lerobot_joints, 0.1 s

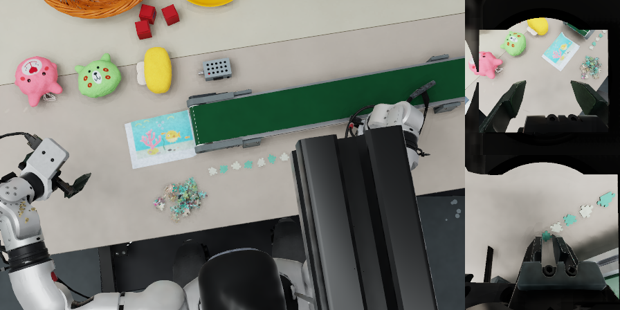R joints -74 -63 87 65 -35 -76 28, 260 -311 14, 1 1 -100, 57 82 1, 16. L joints -61 95 -46 18 -47 28 -71, 300 279 155, 40 -49 -77, -77 -64 1, 76. Camera 89 7 1240, 15 -3 -99, -18 -98 0
{"right_j1.pos": -74.0, "right_j2.pos": -62.9, "right_j3.pos": 86.8, "right_j4.pos": 65.3, "right_j5.pos": -34.7, "right_j6.pos": -76.4, "right_j7.pos": 28.4, "right_grip.pos": 20, "left_j1.pos": -60.8, "left_j2.pos": 95.0, "left_j3.pos": -45.8, "left_j4.pos": 17.6, "left_j5.pos": -47.2, "left_j6.pos": 28.5, "left_j7.pos": -70.8, "left_grip.pos": 93}

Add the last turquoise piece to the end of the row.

{"right_j1.pos": -73.8, "right_j2.pos": -62.9, "right_j3.pos": 87.3, "right_j4.pos": 65.8, "right_j5.pos": -35.1, "right_j6.pos": -76.6, "right_j7.pos": 28.1, "right_grip.pos": 36, "left_j1.pos": -60.8, "left_j2.pos": 95.0, "left_j3.pos": -45.8, "left_j4.pos": 17.6, "left_j5.pos": -47.2, "left_j6.pos": 28.5, "left_j7.pos": -70.8, "left_grip.pos": 93}
